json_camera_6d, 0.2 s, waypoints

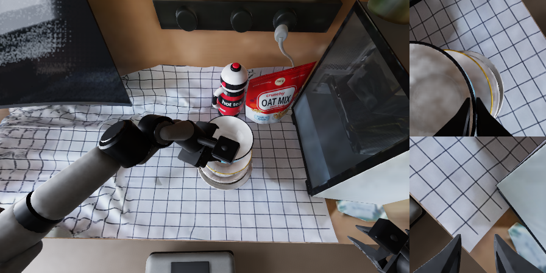R 358 230 451, -28 -8 96, 70 -70 14, 30. L 33 54 487, 58 48 66, -45 86 -23, 6. Base. Camera 661, -1 -48 -88
{"right": {"position": [0.358, 0.230, 0.451], "rotation": [-0.660, -0.707, -0.255, 0.698, -0.702, 0.141], "gripper": 0.030}, "left": {"position": [0.033, 0.054, 0.487], "rotation": [0.679, 0.167, -0.715, -0.454, 0.861, -0.231], "gripper": 0.006}, "base": [0.000, 0.000, 0.000]}

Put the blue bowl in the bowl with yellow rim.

{"right": {"position": [0.358, 0.230, 0.451], "rotation": [-0.660, -0.707, -0.255, 0.698, -0.702, 0.141], "gripper": 0.031}, "left": {"position": [0.033, 0.058, 0.499], "rotation": [0.676, 0.174, -0.716, -0.455, 0.863, -0.220], "gripper": 0.000}, "base": [0.000, 0.000, 0.000]}
